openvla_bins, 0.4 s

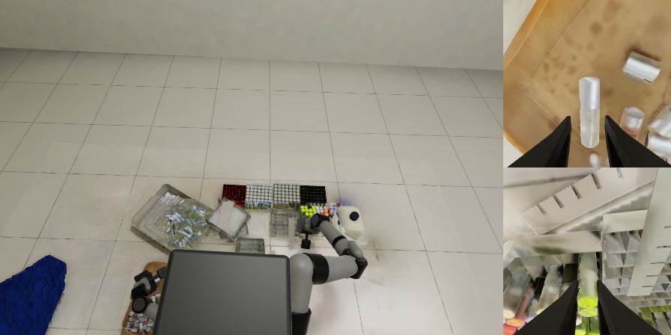R 275 317 1482, 2 34 94, -99 -13 7, 16. L -476 544 1356, -3 29 96, 52 82 -24, 31. Camera 1471, 2 -57 -82

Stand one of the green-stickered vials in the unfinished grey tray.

128 117 114 128 128 128 29 128 128 128 128 128 128 91
